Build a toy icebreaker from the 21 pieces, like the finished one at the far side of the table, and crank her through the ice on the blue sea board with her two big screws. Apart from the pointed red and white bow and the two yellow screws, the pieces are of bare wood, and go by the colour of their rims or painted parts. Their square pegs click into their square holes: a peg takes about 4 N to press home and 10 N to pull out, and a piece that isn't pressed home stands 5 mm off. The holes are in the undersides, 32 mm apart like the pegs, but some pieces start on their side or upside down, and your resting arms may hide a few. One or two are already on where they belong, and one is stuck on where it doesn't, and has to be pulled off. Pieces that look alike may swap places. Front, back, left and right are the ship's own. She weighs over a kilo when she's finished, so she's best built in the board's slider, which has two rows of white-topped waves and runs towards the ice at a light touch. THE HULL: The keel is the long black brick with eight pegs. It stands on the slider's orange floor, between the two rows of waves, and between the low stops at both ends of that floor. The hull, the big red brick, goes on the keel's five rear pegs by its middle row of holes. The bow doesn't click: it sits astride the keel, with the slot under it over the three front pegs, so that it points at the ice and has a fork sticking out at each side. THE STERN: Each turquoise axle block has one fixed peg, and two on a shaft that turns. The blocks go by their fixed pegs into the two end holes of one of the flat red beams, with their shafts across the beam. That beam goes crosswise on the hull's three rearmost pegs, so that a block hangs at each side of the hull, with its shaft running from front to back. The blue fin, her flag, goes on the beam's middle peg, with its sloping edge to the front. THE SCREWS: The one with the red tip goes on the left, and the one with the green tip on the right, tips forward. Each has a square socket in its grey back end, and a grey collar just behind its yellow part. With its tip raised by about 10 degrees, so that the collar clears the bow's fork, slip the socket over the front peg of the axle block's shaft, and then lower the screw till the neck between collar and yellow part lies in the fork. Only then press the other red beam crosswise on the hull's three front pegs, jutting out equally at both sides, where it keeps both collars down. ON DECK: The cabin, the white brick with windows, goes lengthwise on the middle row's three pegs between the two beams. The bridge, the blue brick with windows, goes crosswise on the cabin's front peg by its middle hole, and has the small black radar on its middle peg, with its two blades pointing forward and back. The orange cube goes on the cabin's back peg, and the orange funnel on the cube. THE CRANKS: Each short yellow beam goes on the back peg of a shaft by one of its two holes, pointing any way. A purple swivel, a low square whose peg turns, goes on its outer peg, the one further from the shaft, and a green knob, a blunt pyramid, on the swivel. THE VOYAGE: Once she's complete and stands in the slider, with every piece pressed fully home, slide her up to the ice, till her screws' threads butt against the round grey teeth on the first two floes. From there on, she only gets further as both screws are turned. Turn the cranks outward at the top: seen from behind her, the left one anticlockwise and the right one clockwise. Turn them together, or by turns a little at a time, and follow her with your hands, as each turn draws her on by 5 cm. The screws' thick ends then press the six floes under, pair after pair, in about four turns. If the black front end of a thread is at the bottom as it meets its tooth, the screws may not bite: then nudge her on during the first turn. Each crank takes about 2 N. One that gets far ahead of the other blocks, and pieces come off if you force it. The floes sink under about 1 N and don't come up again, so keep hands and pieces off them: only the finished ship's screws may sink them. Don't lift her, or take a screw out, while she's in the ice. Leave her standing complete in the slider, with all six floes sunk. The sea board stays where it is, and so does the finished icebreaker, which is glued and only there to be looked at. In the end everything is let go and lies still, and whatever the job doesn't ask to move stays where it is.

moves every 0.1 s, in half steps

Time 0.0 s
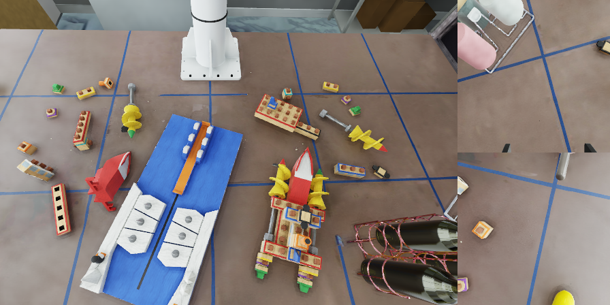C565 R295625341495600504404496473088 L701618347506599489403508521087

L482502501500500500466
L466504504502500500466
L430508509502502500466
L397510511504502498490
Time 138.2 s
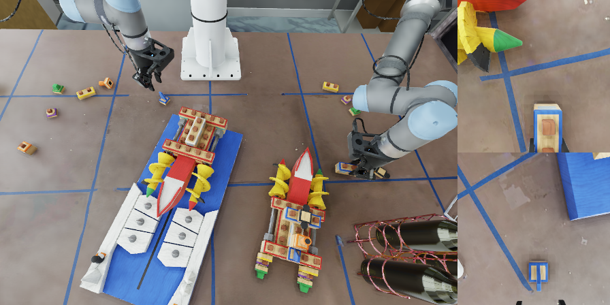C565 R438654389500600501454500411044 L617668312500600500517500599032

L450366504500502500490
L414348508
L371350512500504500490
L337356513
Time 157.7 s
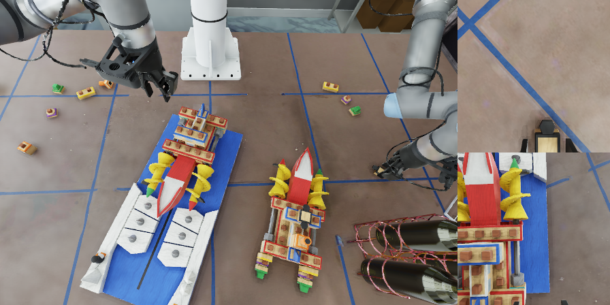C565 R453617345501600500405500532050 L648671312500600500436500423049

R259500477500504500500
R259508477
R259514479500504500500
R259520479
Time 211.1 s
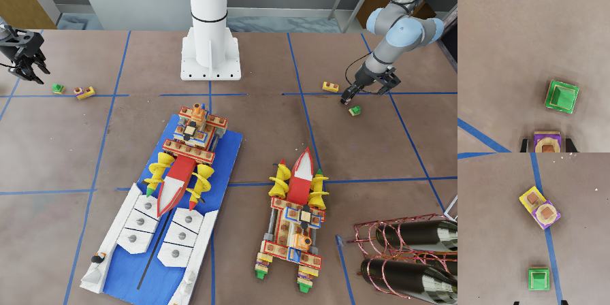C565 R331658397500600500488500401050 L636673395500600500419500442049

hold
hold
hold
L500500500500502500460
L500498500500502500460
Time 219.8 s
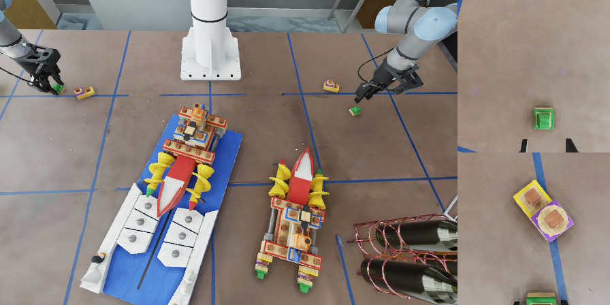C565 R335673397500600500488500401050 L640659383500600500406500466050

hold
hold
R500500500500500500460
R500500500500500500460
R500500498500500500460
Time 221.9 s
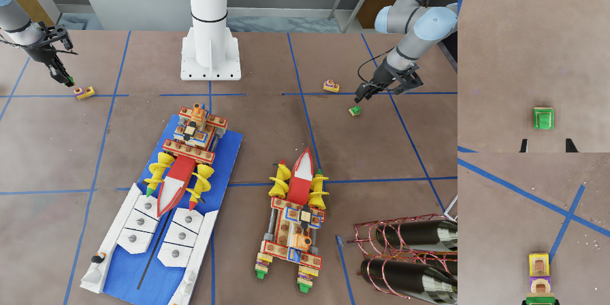C565 R358656391500600500548500412031 L640659383500600500406500466050

R508534498500490500490
R504520500
R502510500
R500506500
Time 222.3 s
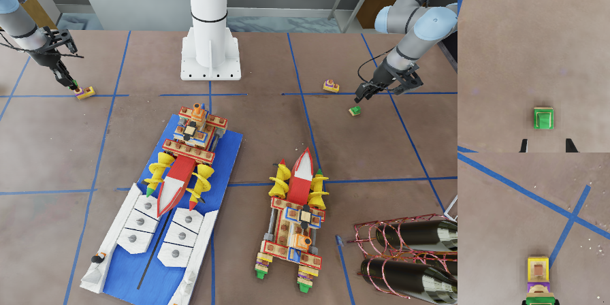C565 R359659391500600500551500414031 L640659383500600500406500466050

hold
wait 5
R498502502
R496506504
R496510502
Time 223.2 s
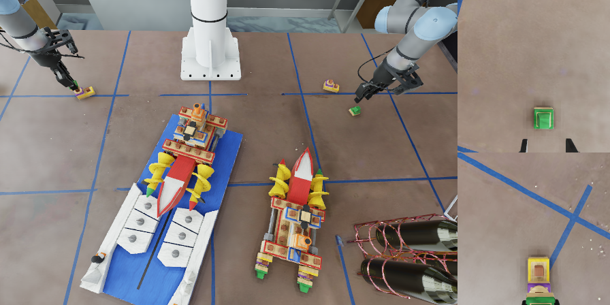C565 R359660391501600500552500414031 L640659383500600500406500466050

R496512502
R496512502
R500510500
R500510500
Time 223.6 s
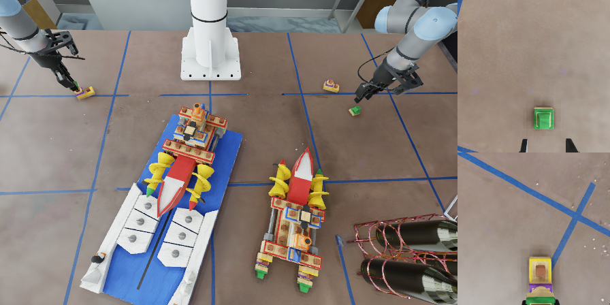C565 R359661391500600500552500414031 L640659383500600500406500466050

R500508500
R500508500
R500508500
R500506500
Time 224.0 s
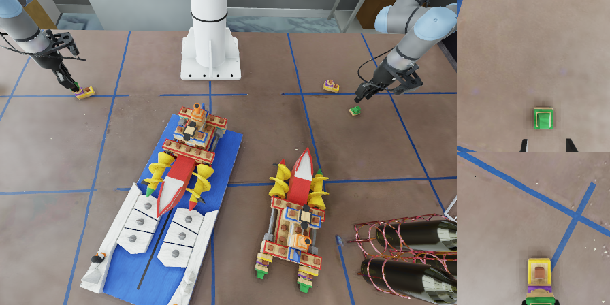C565 R359663391501600500552500414031 L640658383500600500406500466050

R498504500
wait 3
R500502500
R500504500500502500490
R500506500
R500508500
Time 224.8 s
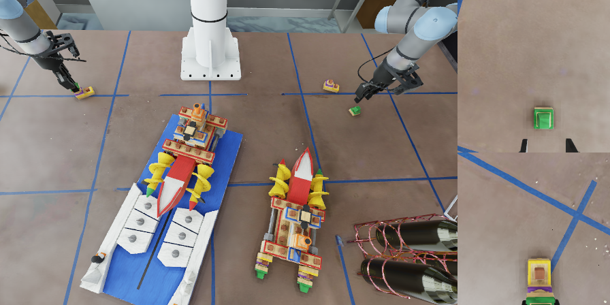C565 R359663391500600500551500414031 L640659383500600500406500466050

R500510500
R500512502
R498510502
R498508502
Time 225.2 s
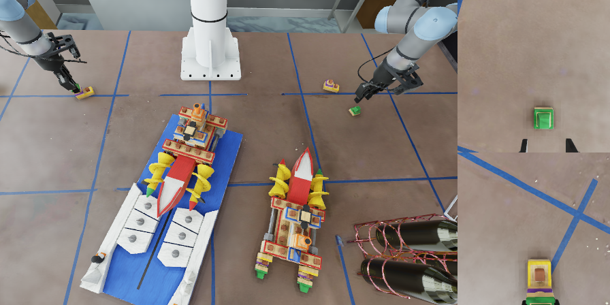C565 R359665391501600500551500414031 L640659383500600500406500466050

R498504502
R498502500
R502500500
hold
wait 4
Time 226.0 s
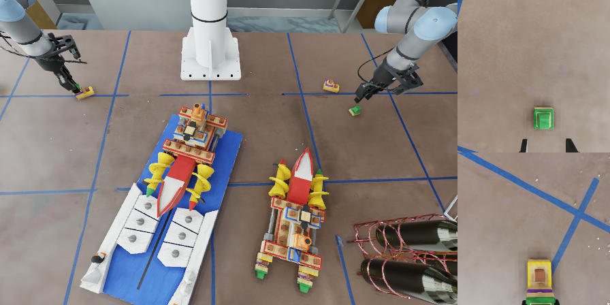C565 R358665391500600500551500414031 L640659383500600500406500466050

R502498500500500500518 L504512490
R500500500500500500518 L507524482
R500480500500500500518 L507546476
R500460500500500500518 L507564476
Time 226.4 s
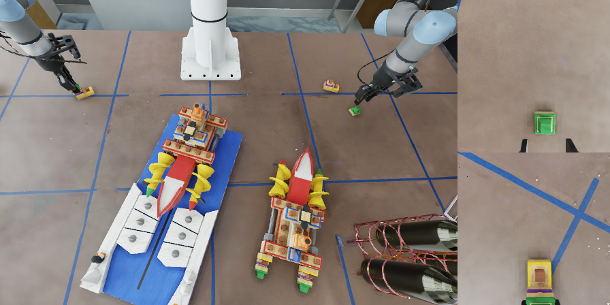C565 R359665391500600500551500414040 L641661381500600500406500465050

R514434509491500514517 L505570482
R525416515483500529500 L503572488
R545420528474500545500 L500562492
R560428537467500557500 L500552496
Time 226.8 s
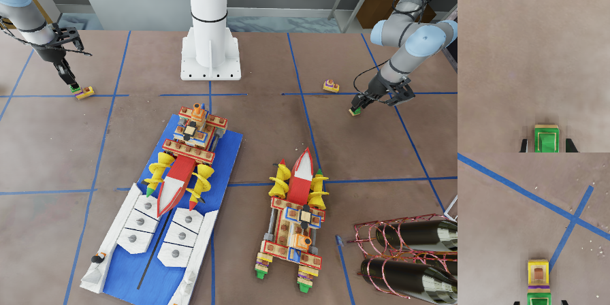C565 R362657393490599494551500414049 L642669380500600500406500466050

R564448539465500559500 L498536498
R564464537465498557500 L498522498
R549488528468498551500 L498512498
R533508520472498545500 L498506498
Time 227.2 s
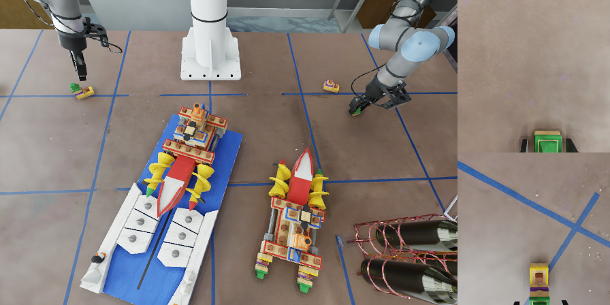C565 R368653397469593483550501414049 L642673380500600500406500466050

R514524507481498531500
R498536498487498519500
R492532496493500512500
R492522496496500506500
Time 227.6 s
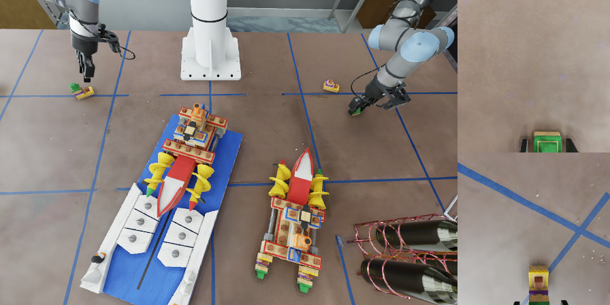C565 R370656398458587475551500414049 L642673379500600500406500466050

R494514498
R496506498
R498502500
R498500500
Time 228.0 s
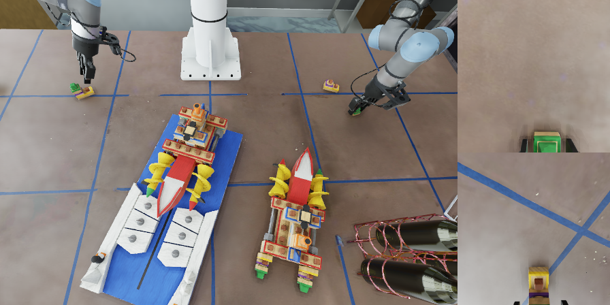C565 R369657398457587474551500414049 L642673379500600500406500466050

hold
hold
L500500502500500500460
L500500502500500500460
L500500502500500500460
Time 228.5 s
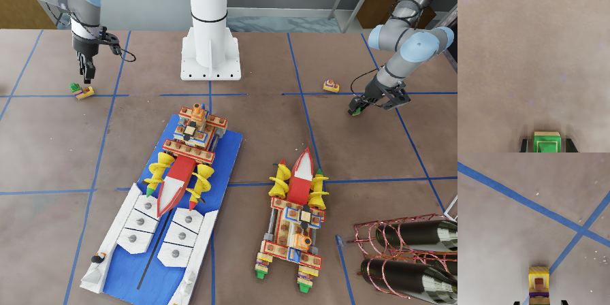C565 R369657398457586474551500414049 L642673379500600500406500466050

hold
L500500500500500500462
L500500500500500500468
L500480500500500500468
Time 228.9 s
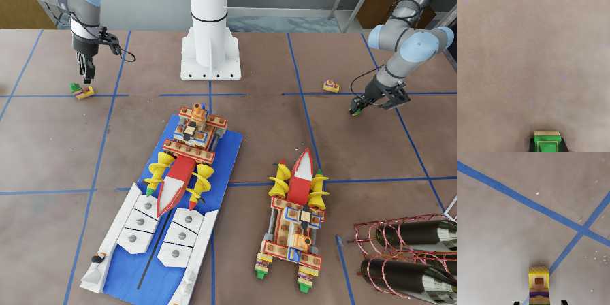C565 R369657398457586474551500414049 L642673379500600500406500466031

L500462500500500500468
L498426506500506500490
L493396512500512500490
L468376547500532500490
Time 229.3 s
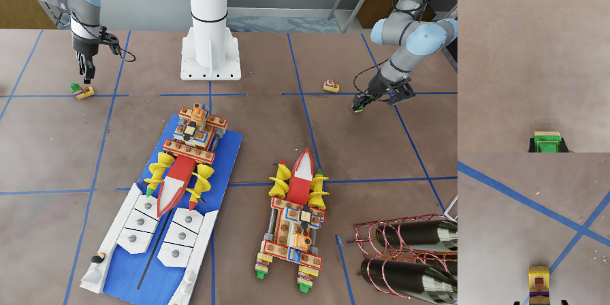C565 R369657398457586474551500414049 L641668380500600500406500467031

L444366580500548500490
L419384618500566500490
L397404648500578500490
L391444657500582500490
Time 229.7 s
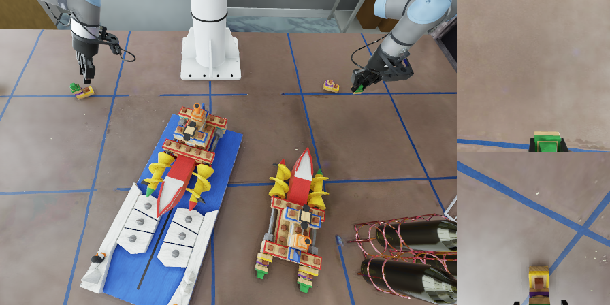C565 R369657398457586474551500414049 L633652393500600500400500492031

L389478657500582500490
L410520626500570500490
L432554595500556502490
L457566560500538502490
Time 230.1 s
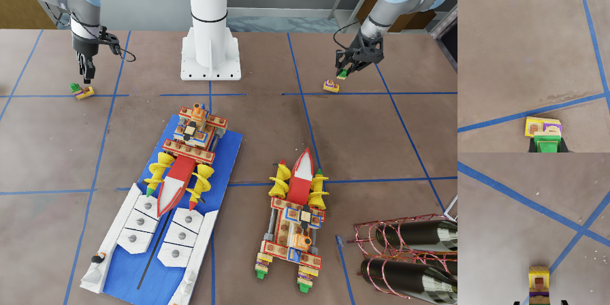C565 R369657398457586474551500414049 L621653409500600500402500522031

L476568535500524502490
L487554519500512500490
L494536510500506500490
L496522504
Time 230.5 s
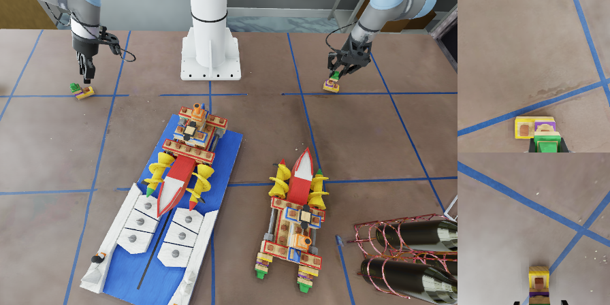C565 R369657398457586474551500414049 L619659412500600500404500529031

L498512502
L498506500
hold
hold
